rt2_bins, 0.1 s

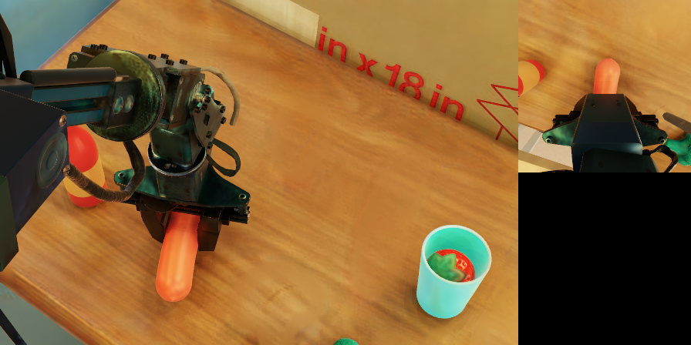R 268 71 32, -1 0 -100, 43 -91 0, 24. Camera 25 -178 595, 46 34 -82, 59 -81 0

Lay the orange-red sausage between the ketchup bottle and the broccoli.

0 127 129 127 128 128 128 254
